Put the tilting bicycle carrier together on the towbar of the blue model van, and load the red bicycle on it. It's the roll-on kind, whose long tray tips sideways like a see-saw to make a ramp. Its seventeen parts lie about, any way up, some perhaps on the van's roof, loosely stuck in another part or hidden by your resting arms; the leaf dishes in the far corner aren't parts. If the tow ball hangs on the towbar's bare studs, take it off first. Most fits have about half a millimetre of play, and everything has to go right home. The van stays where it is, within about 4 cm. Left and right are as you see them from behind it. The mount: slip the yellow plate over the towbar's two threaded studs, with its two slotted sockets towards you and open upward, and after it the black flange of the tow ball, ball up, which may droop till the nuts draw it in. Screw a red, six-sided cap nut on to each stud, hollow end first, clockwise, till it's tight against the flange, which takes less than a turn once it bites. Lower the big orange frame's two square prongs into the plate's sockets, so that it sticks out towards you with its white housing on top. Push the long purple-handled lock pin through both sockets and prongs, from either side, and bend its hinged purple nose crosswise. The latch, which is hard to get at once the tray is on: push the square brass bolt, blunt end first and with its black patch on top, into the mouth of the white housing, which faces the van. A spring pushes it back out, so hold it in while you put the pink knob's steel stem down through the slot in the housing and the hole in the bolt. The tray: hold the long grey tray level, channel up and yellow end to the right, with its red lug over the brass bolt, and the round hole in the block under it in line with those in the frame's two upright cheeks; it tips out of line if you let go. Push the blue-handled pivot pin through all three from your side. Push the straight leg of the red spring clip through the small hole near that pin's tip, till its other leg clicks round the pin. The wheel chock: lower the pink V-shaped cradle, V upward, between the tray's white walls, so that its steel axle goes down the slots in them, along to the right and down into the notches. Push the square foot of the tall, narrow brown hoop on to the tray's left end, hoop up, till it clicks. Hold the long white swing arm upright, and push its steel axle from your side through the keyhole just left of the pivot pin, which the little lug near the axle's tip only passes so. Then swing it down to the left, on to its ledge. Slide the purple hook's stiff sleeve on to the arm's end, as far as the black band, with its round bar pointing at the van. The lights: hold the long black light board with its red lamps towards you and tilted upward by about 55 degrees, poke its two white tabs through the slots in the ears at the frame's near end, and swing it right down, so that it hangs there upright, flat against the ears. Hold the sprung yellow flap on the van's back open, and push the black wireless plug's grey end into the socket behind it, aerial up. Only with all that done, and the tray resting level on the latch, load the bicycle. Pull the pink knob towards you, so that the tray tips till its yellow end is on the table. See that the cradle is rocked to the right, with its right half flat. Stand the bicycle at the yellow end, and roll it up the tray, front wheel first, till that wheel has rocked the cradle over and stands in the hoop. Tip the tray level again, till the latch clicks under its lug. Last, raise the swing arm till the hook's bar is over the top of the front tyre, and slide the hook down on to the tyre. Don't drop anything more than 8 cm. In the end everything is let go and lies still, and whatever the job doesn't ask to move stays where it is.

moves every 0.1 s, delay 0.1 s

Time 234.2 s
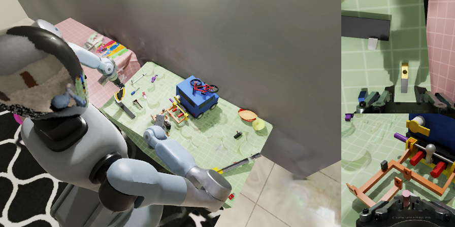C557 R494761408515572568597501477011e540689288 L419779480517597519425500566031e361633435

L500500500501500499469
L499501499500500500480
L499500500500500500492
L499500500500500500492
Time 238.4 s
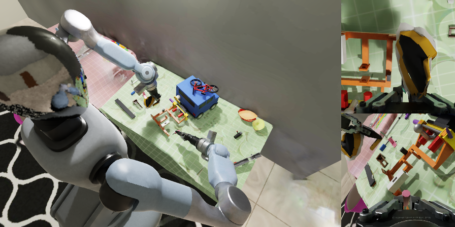C557 R509760389431540561562575521011e548675273 L486752434516598513435500576009e401626440

R507515499500498505490 L521501489500501500492e515509499
R501514499501496509490 L526503484499501500492
R502519499500495510490 L533502479499503499492
R505514499499498505490 L521501489
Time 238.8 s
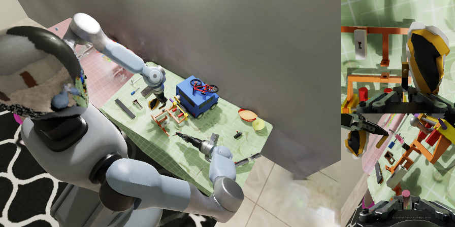C557 R509765389423530557551582526011e546680281 L495753428517598512437501578009e410628439

R507508501 L519504488
R504502500 L525507484
L530508478
L519505488
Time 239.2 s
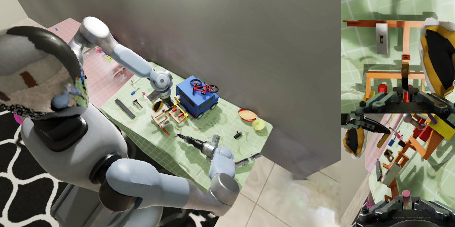C557 R511767389424531557552582524011e544683284 L504755422517598512438501578009e418632437

L513509491e512514496
L511514491e512517496
L511515487
L509510492
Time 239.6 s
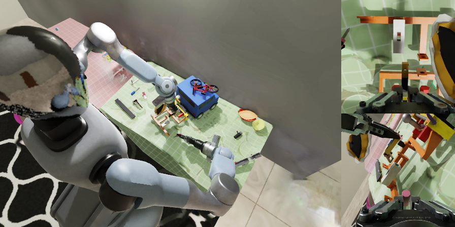C557 R511767389424531557551582524011e544683284 L508760418517598512438501578009e424636435

L505508496
L501508498
L499508498
L499507498
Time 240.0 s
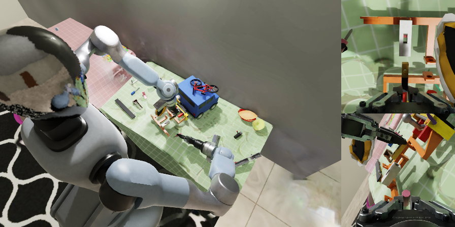C557 R511767389424531557551582524011e544683284 L508764417517598512438501578009e425640434

L500506498e498509500
L500505498e498510500
L500505498
L500505499
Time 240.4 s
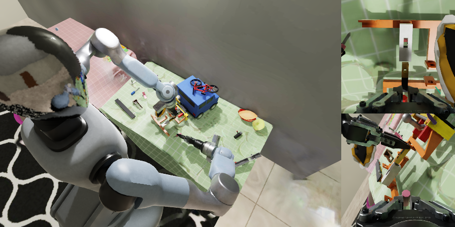C557 R511767389424531557551582524011e544683284 L508766416517598512438501578009e425642434

L501503500
hold
hold
hold
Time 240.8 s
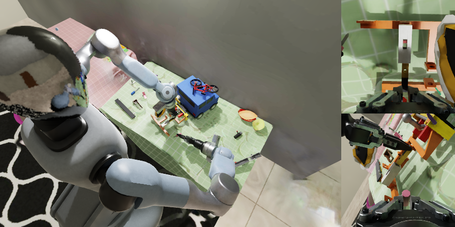C557 R511767389424531557551582524011e544683284 L508767416517598512438501578009e425642434

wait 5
L499499498501500499492
L499498497501500497492
L496499497
L496500500
L497500500
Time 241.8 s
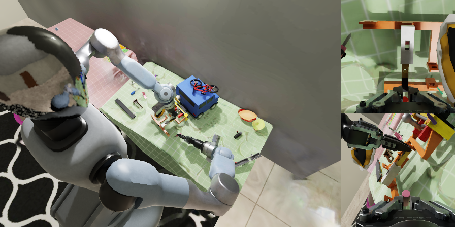C557 R511767389424531557551582524011e544683284 L508766415520597513438502578009e424642435

L497501500
L498501499
L499501498
L498500498
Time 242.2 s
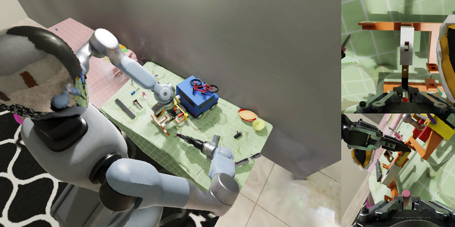C557 R511767389424531557551582524011e544683284 L508766416520597513437502578009e424642435

L498499498
L497499498
L497499498
L497500497
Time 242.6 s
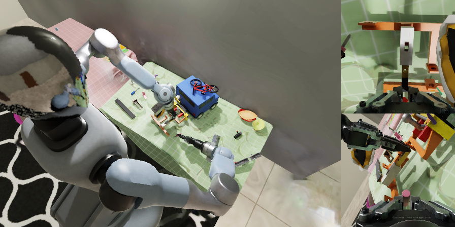C557 R511767389424531557551582524011e544683284 L507766416520597514437502578009e423642435

L496501497
L497501497
L497501497
L498501498
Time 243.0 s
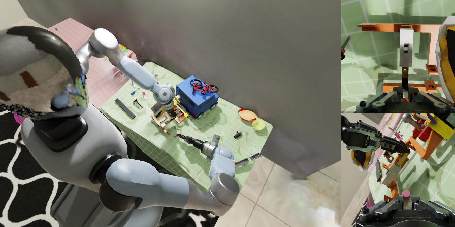C557 R511767389424531557551582524011e544683284 L507766415520597514437502578009e423642435

L498501498
L498500498
hold
hold
hold
